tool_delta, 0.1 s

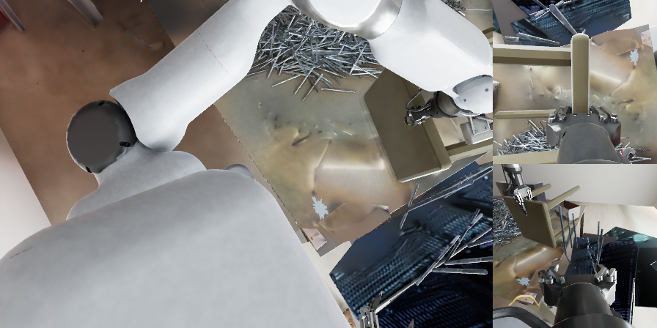R 334 872 -170, 55 58 60, 73 1 -68, 88. L 408 875 268, 3 100 9, -95 5 -32, 30. Camera 1627, 0 98 18, 100 0 0

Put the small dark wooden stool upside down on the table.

L499502511499500500470
